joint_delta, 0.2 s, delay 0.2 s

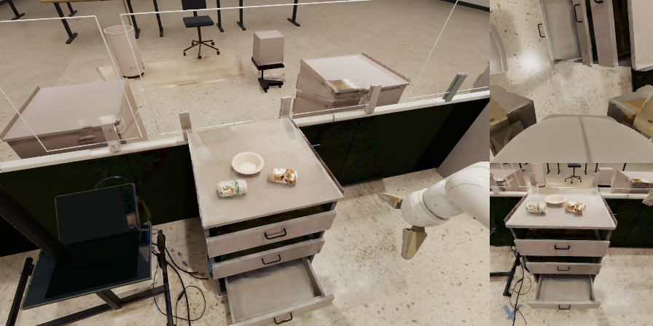R joints -16 5 30 67 2 90 -63, 440 -207 921, 27 20 -94, 95 -21 23, 163. Camera 180 311 1550, 70 -19 -69, -27 -96 0

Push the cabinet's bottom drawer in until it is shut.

R480539517516509450544500
